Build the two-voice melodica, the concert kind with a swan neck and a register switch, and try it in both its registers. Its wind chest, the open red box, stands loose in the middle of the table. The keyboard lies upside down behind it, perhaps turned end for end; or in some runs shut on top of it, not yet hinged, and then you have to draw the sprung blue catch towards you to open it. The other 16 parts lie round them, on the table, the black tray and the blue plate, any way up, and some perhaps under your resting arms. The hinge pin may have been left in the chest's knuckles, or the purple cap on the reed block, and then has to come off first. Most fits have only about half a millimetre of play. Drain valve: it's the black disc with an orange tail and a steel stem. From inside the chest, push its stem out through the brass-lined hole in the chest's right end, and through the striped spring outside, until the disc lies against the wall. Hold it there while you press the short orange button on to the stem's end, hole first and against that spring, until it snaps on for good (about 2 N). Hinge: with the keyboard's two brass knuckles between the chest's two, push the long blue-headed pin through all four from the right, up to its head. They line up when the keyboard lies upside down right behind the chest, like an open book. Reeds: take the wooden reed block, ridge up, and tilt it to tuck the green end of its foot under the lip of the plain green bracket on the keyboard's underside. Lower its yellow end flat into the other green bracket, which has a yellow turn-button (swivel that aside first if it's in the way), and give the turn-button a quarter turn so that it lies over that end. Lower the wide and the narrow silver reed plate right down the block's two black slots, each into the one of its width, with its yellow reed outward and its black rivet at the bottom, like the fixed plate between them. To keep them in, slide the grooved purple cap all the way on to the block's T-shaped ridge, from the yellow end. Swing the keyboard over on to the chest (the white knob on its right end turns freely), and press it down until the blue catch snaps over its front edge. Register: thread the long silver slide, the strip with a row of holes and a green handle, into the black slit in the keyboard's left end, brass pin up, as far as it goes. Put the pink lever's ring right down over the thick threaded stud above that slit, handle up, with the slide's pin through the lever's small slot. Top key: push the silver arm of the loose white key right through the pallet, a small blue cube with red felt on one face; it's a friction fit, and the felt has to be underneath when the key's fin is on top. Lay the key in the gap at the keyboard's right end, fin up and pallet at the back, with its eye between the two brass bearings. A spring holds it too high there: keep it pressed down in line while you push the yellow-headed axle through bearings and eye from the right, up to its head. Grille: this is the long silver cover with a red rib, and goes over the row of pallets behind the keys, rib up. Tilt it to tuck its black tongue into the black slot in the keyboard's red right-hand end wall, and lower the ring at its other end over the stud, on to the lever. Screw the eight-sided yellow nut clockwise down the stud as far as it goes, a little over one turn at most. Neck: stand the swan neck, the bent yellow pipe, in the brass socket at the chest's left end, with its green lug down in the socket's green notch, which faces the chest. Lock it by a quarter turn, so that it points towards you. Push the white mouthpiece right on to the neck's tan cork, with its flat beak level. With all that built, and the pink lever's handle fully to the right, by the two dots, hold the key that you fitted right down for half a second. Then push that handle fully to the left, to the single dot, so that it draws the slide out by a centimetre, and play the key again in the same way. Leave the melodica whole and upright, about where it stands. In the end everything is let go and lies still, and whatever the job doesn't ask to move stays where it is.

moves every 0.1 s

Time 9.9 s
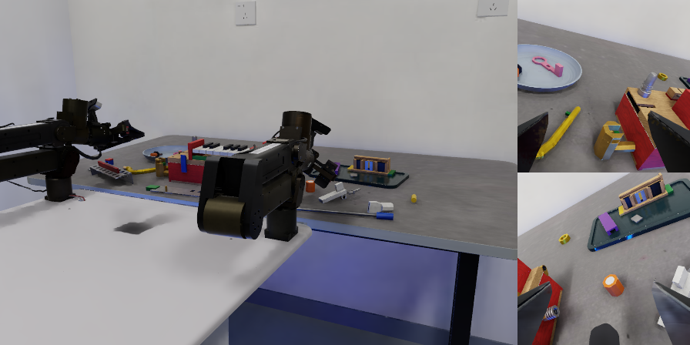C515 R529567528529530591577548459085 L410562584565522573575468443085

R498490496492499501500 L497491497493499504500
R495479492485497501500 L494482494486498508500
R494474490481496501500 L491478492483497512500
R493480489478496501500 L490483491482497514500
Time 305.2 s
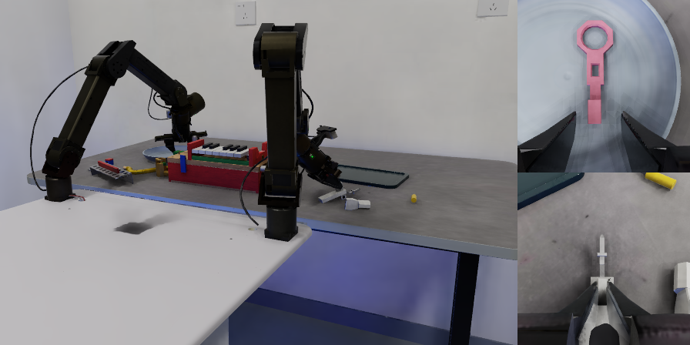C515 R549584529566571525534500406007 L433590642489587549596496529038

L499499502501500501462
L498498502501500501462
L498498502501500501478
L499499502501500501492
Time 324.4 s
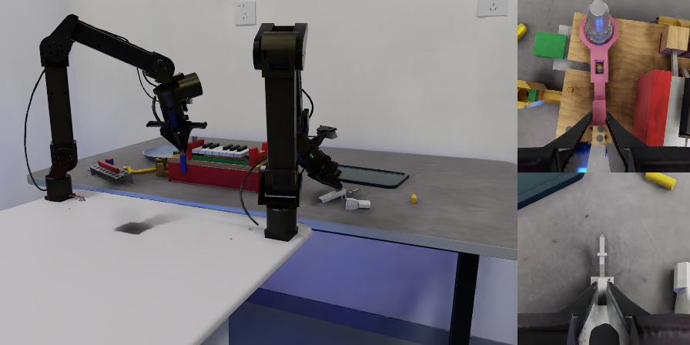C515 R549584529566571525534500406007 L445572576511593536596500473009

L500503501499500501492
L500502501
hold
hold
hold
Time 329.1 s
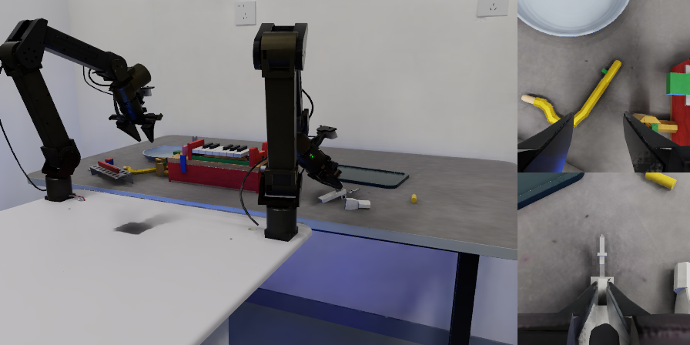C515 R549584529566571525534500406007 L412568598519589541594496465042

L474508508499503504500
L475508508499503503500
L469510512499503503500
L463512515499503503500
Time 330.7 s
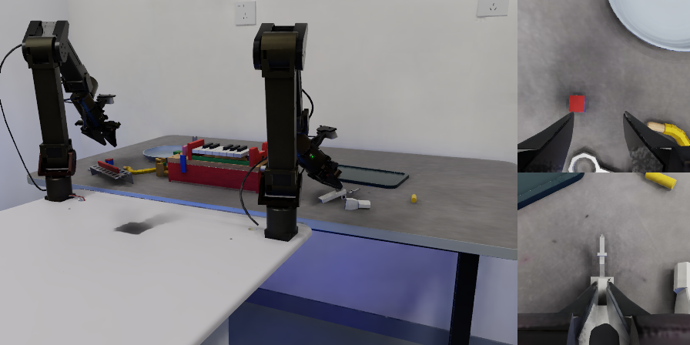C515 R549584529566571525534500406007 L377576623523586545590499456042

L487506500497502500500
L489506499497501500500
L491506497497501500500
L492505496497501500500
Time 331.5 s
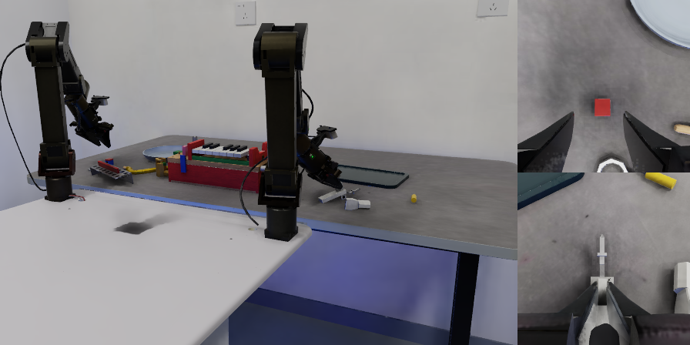C515 R549584529566571525534500406007 L372577627524586546589500454042

L497504492496500500500
L498504491496500500500
L499505491496500500500
L499504491496500500500
L499505491496500500500
L499505491496500500500
L499505491496500500500
L499505491496500499500
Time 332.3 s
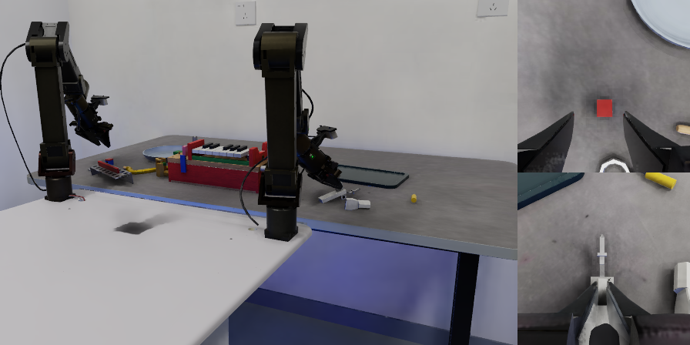C515 R549584529566571525534500406007 L371577627524586546588501453042

L499505491496500499500
L499504492496500500500
L499504493496500500500
L499504493496500500500
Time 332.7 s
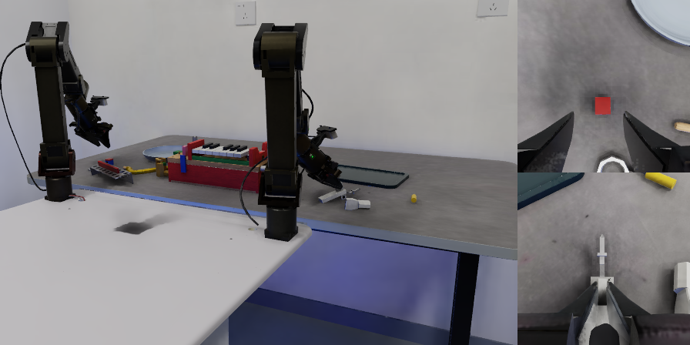C515 R549584529566571525534500406007 L372577627524586545588500453042

L499503494497500500500
L499503494
L499503494
L499503494
L499503494
L499503495
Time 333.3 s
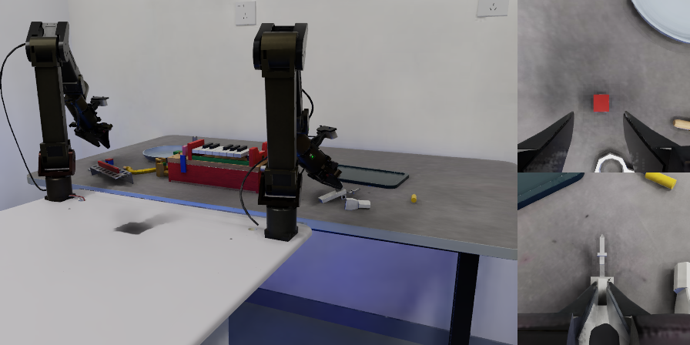C515 R549584529566571525534500406007 L372578626524587544588499453042

L499502497
L499501498
L499501498
L499501498
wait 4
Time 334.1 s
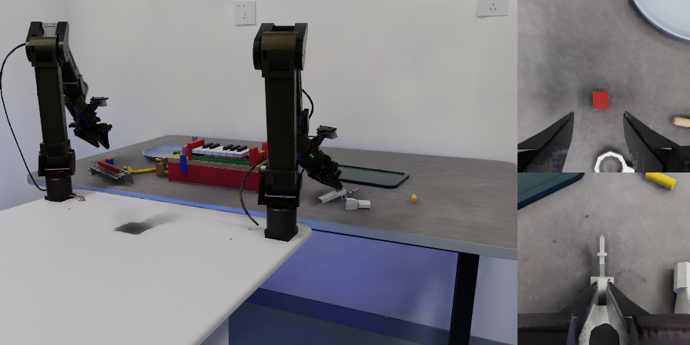C515 R549584529566571525534500406007 L371578625524587543588499453042

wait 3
L502510503
L504519506
L503515506
L504512507
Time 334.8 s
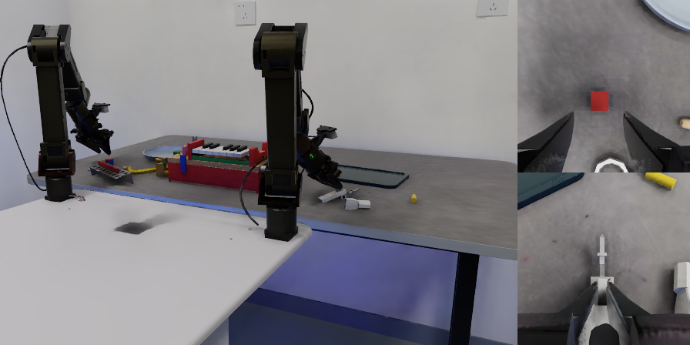C515 R549584529566571525534500406007 L372583626524587542588499453042

L504513508
L503514506
L502511506
L502510506
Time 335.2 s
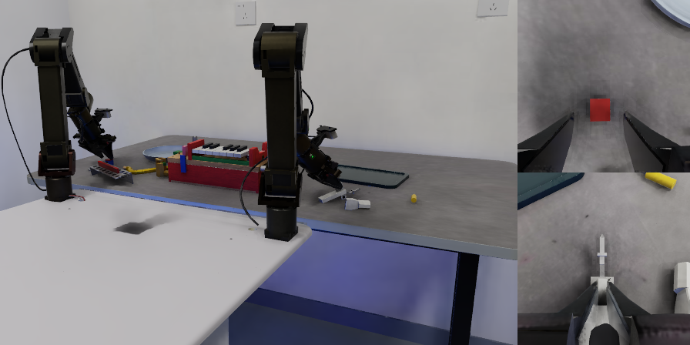C515 R549584529566571525534500406007 L373588628524587543588499453042

L502509505
L501505503
L501505503
L501507504
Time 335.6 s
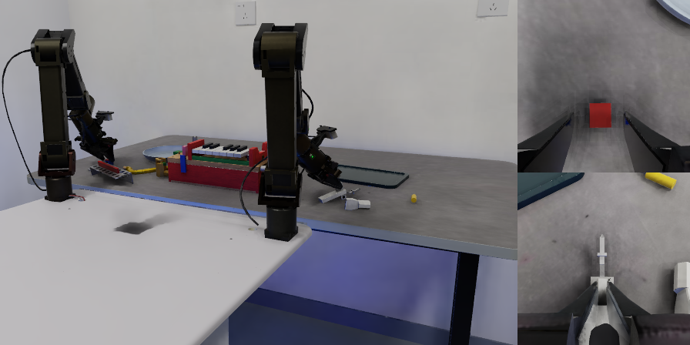C515 R549584529566571525534500406007 L373590629524587543588499453042

L502508504
L502506504
L501504502
L500502501
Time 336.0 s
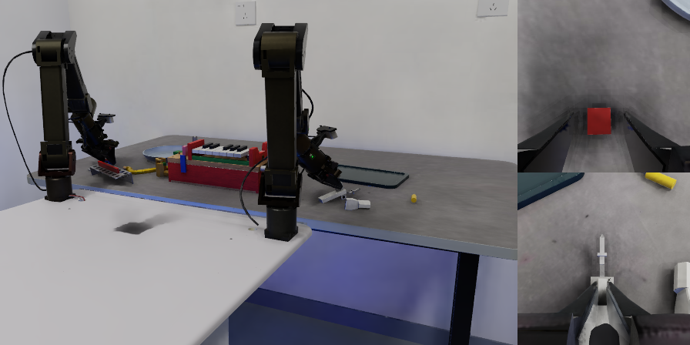C515 R549584529566571525534500406007 L374592630524587543588499453042

hold
hold
hold
hold
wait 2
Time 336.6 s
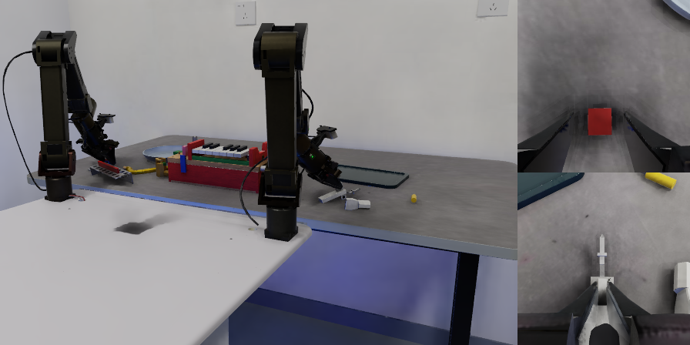C515 R549584529566571525534500406007 L374592630524587543588499453042

hold
L500500501500501500460
L500500500500501500460
L501500500500501500474
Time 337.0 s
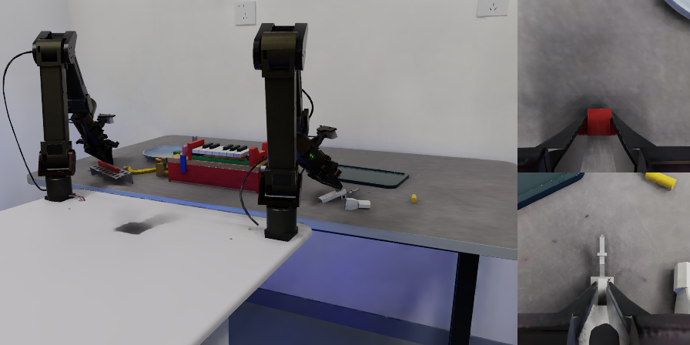C515 R549584529566571525534500406007 L374593630524587543588499453017

L501500500500501500484
L501500500500500500484
L500500500500500500484
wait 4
R500489500 L500488500
R500477500 L500477500
R500467503 L506470499501499498490
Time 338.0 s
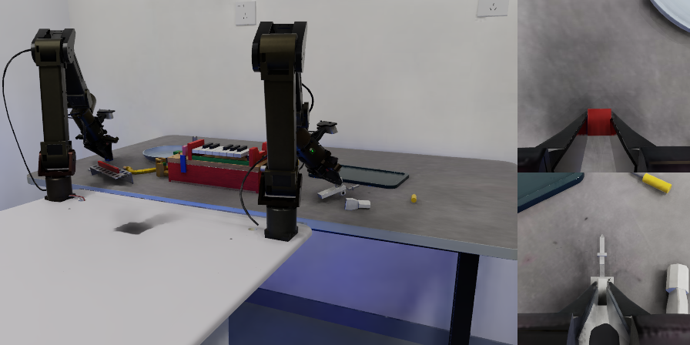C515 R549580529565572524535499406007 L374587630524587544588499453017

R499465504503500500494 L511471497501498496490
R495464505505499501494 L522478494502497492490
R492462507507499502494 L529483493504495489490
R491462508508499503494 L532486493504495487490
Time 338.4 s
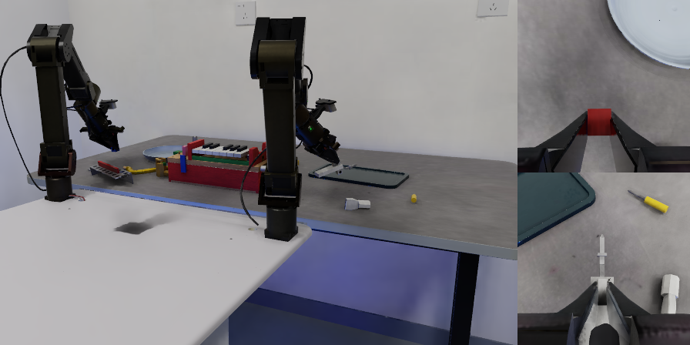C515 R546566531563572529537505407007 L382580628529583547590493457017

R490463508509499504494 L531485495504494487490
R489462509509499504494 L531484496504495487490
R489461510509499504494 L530484496503495487490
R494473507507500502494 L521488498502497490490
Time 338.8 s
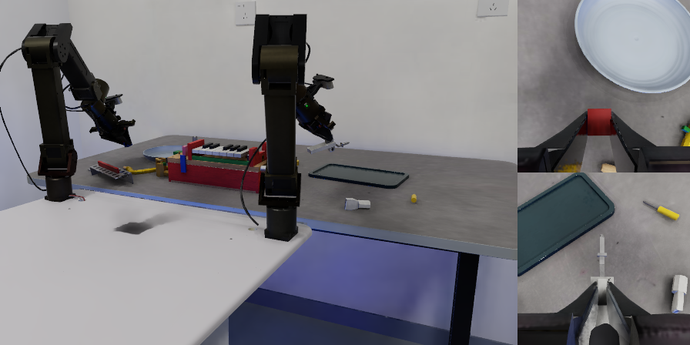C515 R542553533558573537538516409007 L394575625538576552590480462017

R490475509508499504494 L522488497502497489490
R485470513511498506494 L528486495502496487490
R484467515513498506494 L530484495502497486490
R483474515514498507494 L532482496502497485490
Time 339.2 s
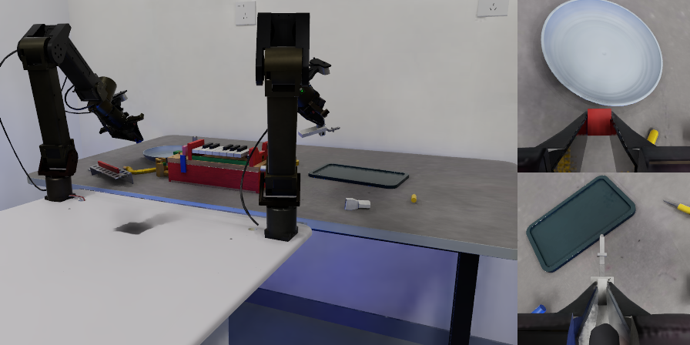C515 R537544537551573547539529413007 L404571623547569555588467465017

R480479516515497509494 L534482495501497484490
R483482515513497508494 L528484496501498486490
R483483518514497508494 L528484495500499485490
R480485519516497509494 L532483494499499483490
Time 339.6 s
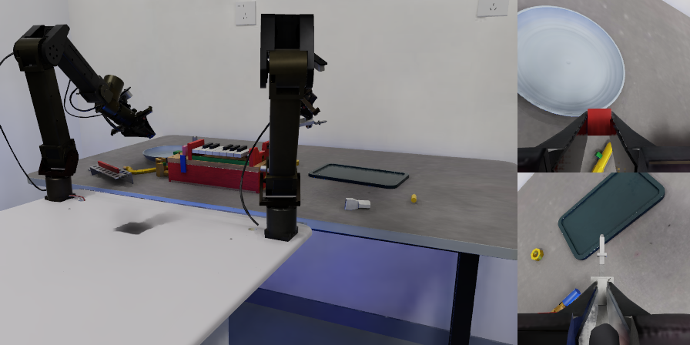C515 R529541541540571558539544419007 L416567620558560555581451468017

R483486517515497507494 L528484496499499486490
R483487518515497508494 L528483496499500485490
R480488521516496509494 L531482495498500484490
R482488518514496508494 L526484496498500487490
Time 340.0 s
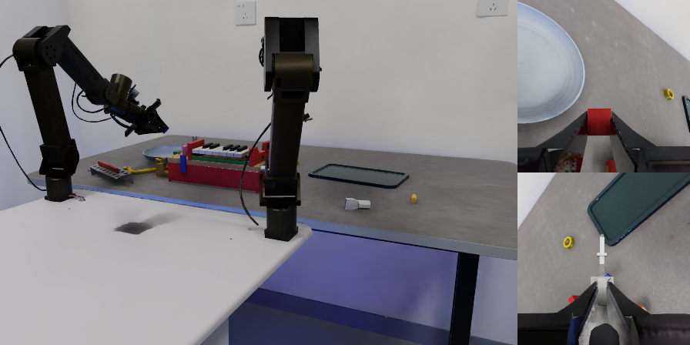C515 R522540546528566569537559429007 L427561618569550553570436469017

R482487519514495509494 L527484495497501486490
R479488520516494510494 L531483494496502484490
R482488518514495508494 L525485496497502487490
R481486518514495509494 L526484495496503487490
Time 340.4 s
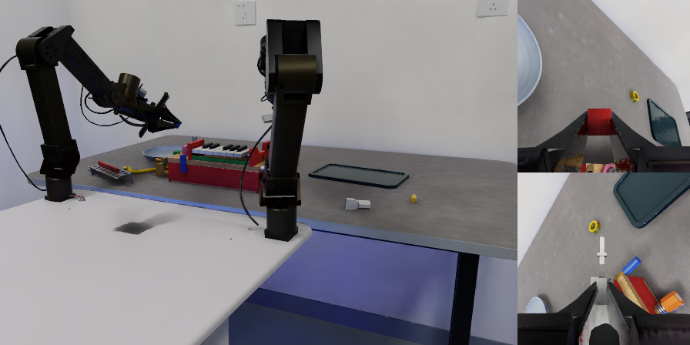C515 R515540551516560579535571439007 L438557615578541548558424472017

R478486521516494510494 L530483494495503485490
R481487517513495508494 L525484496496503488490
R481485518514494509494 L526482496496504487490
R478485521515492511494 L530481495494505485490
